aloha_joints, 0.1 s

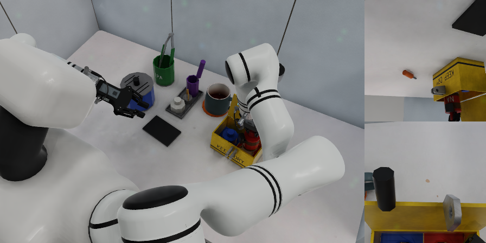R joints 54 91 -114 -78 45 92 48, 447 -226 139, 29 -11 -95, -10 -99 8, 20. L joints -10 -86 110 93 68 53 79, 318 57 199, 24 -88 -41, 97 26 0, 27. Camera -61 -293 835, 51 30 -81, 51 -86 0
[-0.169, -1.499, 1.926, 1.617, 1.188, 0.932, 1.386, 0.44, 0.936, 1.585, -1.983, -1.367, 0.786, 1.598, 0.843, 0.32]

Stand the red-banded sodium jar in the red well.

[-0.169, -1.499, 1.926, 1.617, 1.188, 0.932, 1.386, 0.42, 0.950, 1.641, -2.036, -1.319, 0.727, 1.571, 0.871, 0.00]
